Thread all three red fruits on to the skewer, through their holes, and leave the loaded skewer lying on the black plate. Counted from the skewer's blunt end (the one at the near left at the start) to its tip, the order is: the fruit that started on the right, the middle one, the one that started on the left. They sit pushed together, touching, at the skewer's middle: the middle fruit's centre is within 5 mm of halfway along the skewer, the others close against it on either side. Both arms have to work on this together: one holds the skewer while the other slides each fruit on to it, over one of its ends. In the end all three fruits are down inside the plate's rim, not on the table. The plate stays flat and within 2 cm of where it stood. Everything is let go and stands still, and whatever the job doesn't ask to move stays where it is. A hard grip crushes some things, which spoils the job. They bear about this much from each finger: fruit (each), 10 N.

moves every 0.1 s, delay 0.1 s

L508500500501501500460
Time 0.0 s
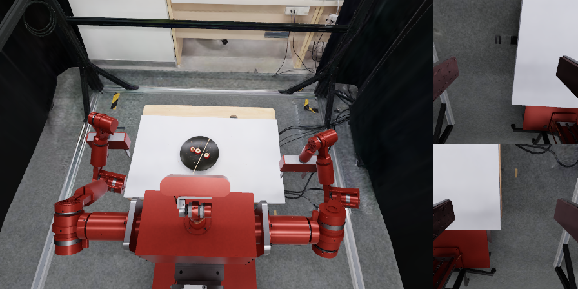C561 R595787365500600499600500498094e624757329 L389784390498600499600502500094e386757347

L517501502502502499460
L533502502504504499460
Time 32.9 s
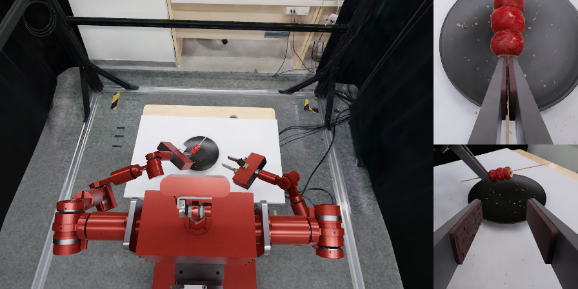C561 R517783384427544552559501581040e608777292 L474801400539583540573498432001e386761343

L507518500490498511500e543497506
L504518500493500506500e533506493
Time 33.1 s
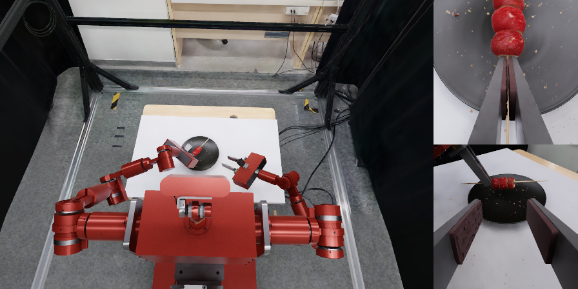C561 R517783384427544552559501581040e608777292 L476805401529590533575501434001e396758347

L503515500495500503500
L503509502
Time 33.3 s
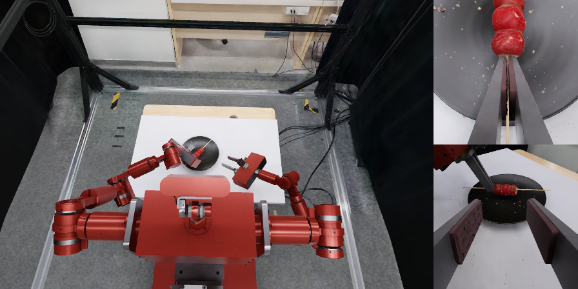C561 R517783384427544552559501581040e608777292 L477808401525592529575500434001e402759346

L503503504e510505493
L504500505e513505493
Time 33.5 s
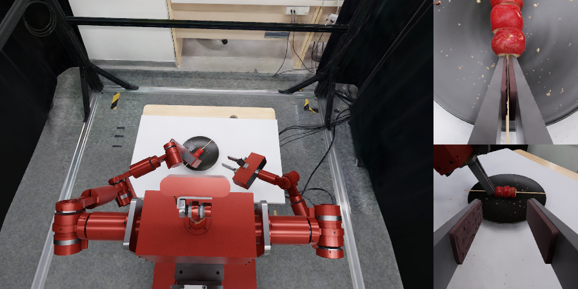C561 R517783384427544552559501581040e608777292 L477810401524593528575500434001e404760346

L503501502
hold
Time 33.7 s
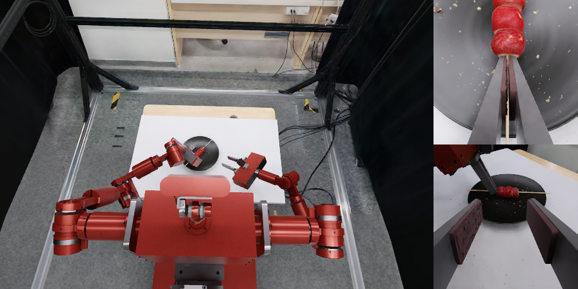C561 R517783384427544552559501581040e608777292 L478810402524593528575500434001e406760345

hold
hold
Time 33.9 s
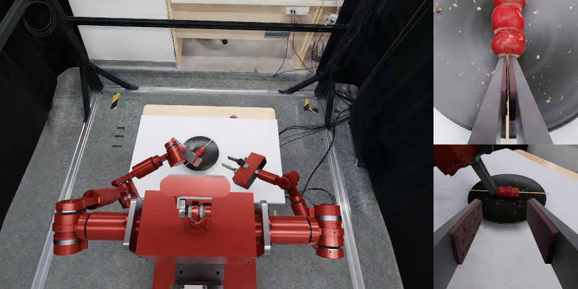C561 R517783384427544552559501581040e608777292 L478810402524593528575500434001e406760344

hold
L500500500500500500517
L500500500500500500517
L500500500500500500507
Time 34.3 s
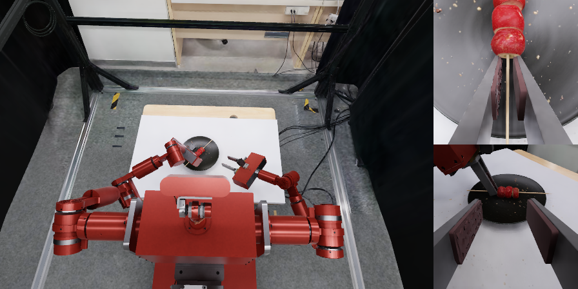C561 R517783384427544552559501581040e608777292 L478810402524593528575500434013e406760344

hold
hold
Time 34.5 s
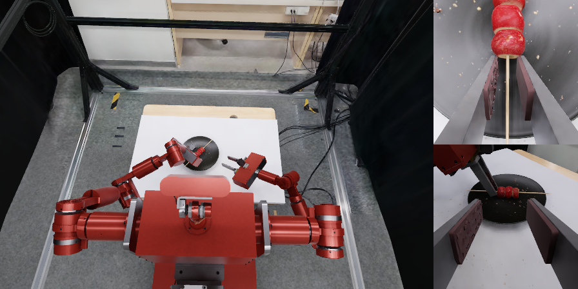C561 R517783384427544552559501581040e608777292 L478810402524593528575500434017e406760344

hold
L500494499
L499489498
L496480495502500498500
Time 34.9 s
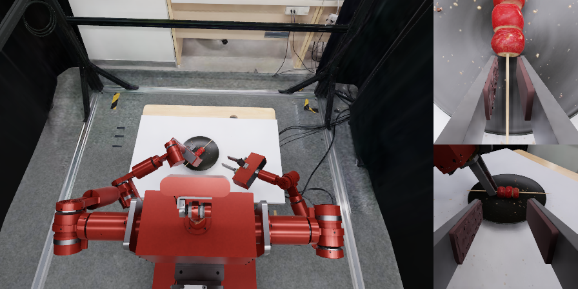C561 R517783384427544552559501581040e608777292 L478809402524593528575500434017e406760345

L493472492503500497500
L489472487505500496500e491512487
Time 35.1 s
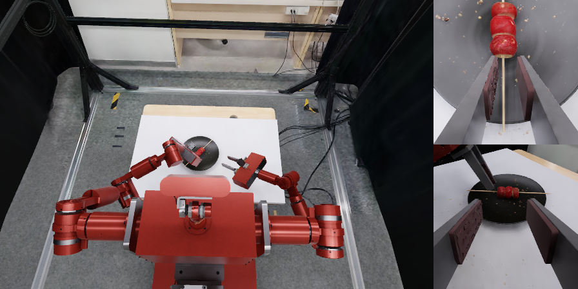C561 R517783384427544552559501581040e608777292 L478803400527592530574500433017e405761344

L486474484507500494500e488517479
L489482488505499495500
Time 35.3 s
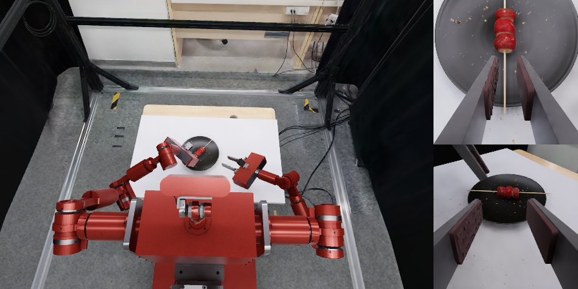C561 R517783384427544552559501581040e608777292 L475796398530589534575500433017e403763342

L493489493503499498500
L497495496
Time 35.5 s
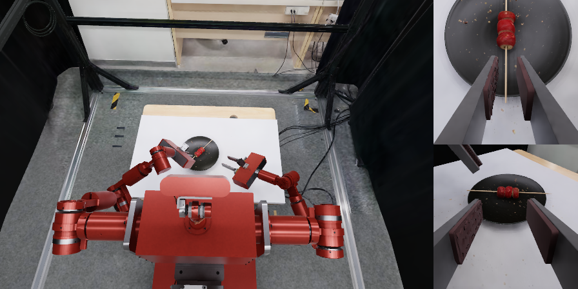C561 R517783384427544552559501581040e608777292 L473793396533587537575500434017e401765339

Le502503496
Le502503496
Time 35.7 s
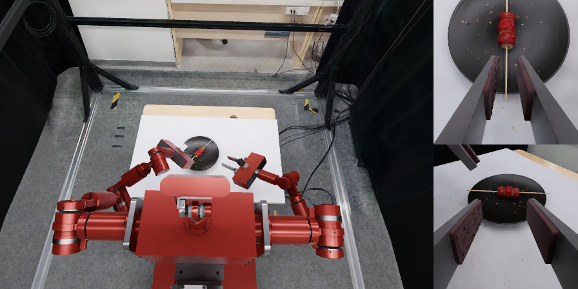C561 R517783384427544552559501581040e608777292 L472792395533587538575500434017e401766338

hold
hold
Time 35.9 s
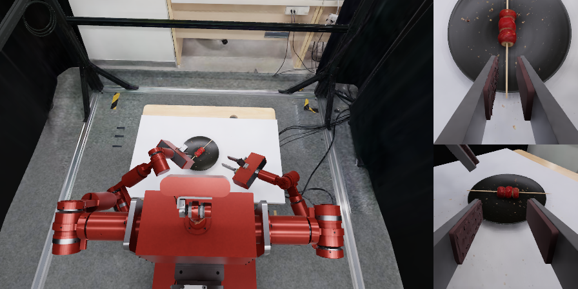C561 R517783384427544552559501581040e608777292 L472792395532587538575500434017e401766338

hold
hold
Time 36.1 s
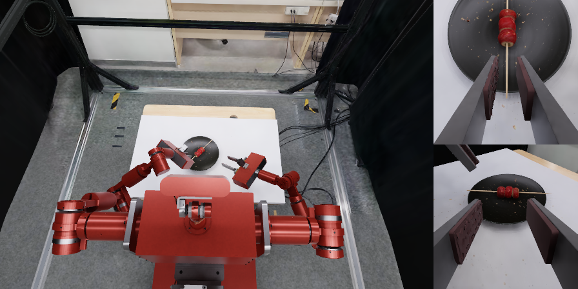C561 R517783384427544552559501581040e608777292 L472792395532587538575500434017e401766338

hold
hold
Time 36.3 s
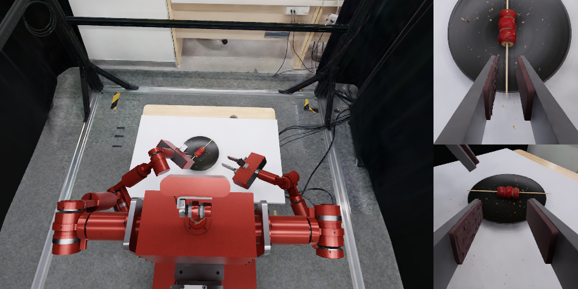C561 R517783384427544552559501581040e608777292 L472792395532587538575500434017e401766338

hold
hold
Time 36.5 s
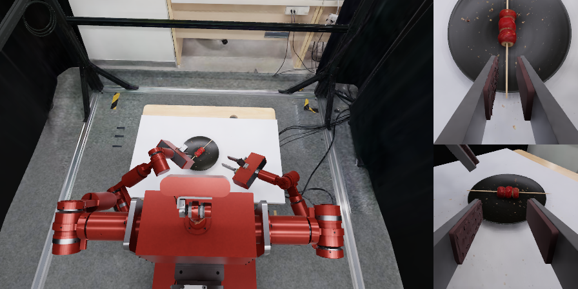C561 R517783384427544552559501581040e608777292 L472792395532587538575500434017e401766338

hold
hold
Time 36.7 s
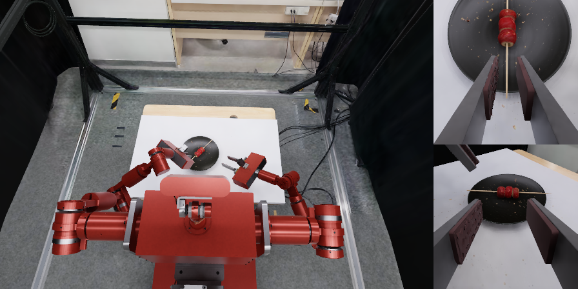C561 R517783384427544552559501581040e608777292 L472792395532587538575500434017e401766338

hold
hold
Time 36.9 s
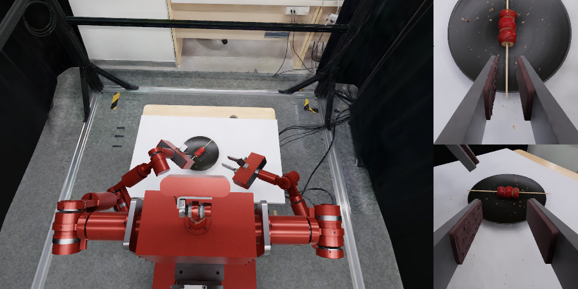C561 R517783384427544552559501581040e608777292 L472792395532587538575500434017e401766338

hold
hold
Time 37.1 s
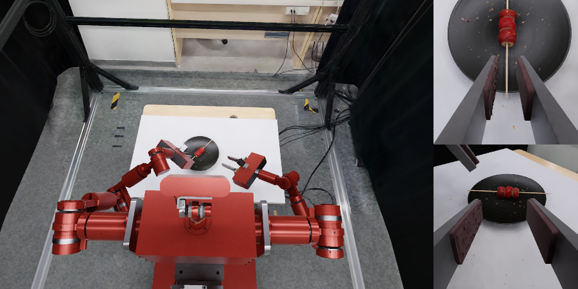C561 R517783384427544552559501581040e608777292 L472792395532587538575500434017e401766338

done
